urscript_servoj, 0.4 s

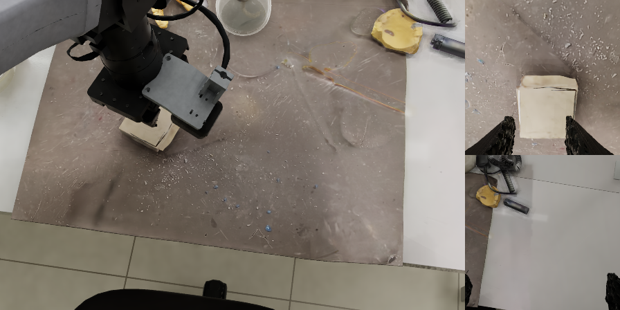R joints -12 77 99 -83 -7 -12, 281 -347 306, 48 2 -88, 3 -100 -1, 94. L joints -32 110 83 -62 6 86, 297 108 63, -5 -9 -99, -88 47 0, 37. Camera -6 3 715, 35 2 -94, 1 -100 -2
servoj([-0.2178, 1.3476, 1.7232, -1.4531, -0.1194, -0.2143]) # right
rq_move(0) # right
servoj([-0.5529, 1.9223, 1.4470, -1.0814, 0.0988, 1.5013]) # left
rq_move(154) # left

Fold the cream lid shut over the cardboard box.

servoj([-0.5521, 1.8060, 1.5063, -1.2633, 0.0980, 1.5114]) # left
rq_move(0) # left
